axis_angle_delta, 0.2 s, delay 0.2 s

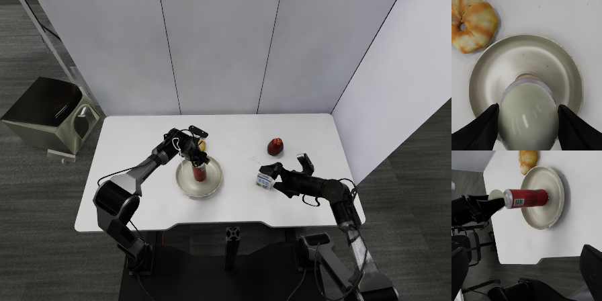R 182 -151 291, 48 67 -57, -19 -55 -81, 92. L 324 106 183, 27 -16 -95, -52 -86 0, 46. Camera -200 16 1060, 54 -2 -84, -2 -100 2

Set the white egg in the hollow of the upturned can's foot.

right rotation: 0.72 -0.65 0.24 0.1; gripper: 9.2
left position: 0.4 -0.3 -0.6; rotation: 0.06 0.20 0.98 0.5; gripper: 4.1
